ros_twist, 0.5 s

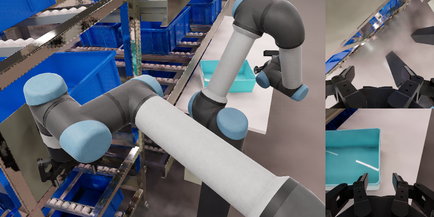R -62 -860 156, 33 -63 -70, -91 -41 -6, 46. L 328 239 408, 1 -3 -100, -67 -75 1, 85. Camera -41 565 1011, 28 -71 -65, -93 -37 0

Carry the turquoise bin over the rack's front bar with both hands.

right_twist: {linear: {x: 0.043, y: -0.078, z: -0.103}, angular: {x: 0.02, y: -0.01, z: -0.01}}
right_gripper: {position: 0.046}
left_twist: {linear: {x: 0.000, y: 0.000, z: 0.000}, angular: {x: 0.00, y: 0.00, z: 0.00}}
left_gripper: {position: 0.085}
